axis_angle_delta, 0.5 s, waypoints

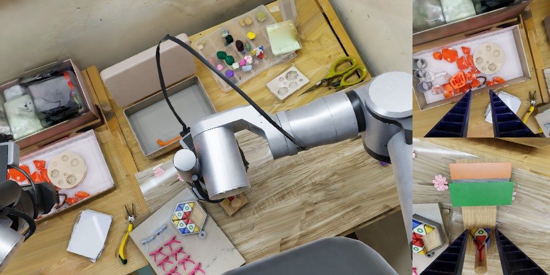R 272 -49 26, 0 0 -100, 33 -94 0, 45. L 367 303 112, 34 -6 -94, -17 -99 0, 30. Camera 181 19 957, 21 -7 -97, -32 -95 0

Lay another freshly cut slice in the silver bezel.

right position: -0.1 0.0 -0.1; rotation: 0.11 0.03 0.99 0.3; gripper: 2.6
left position: 0.0 0.0 0.0; rotation: -0.92 -0.19 -0.34 0.2; gripper: 3.0
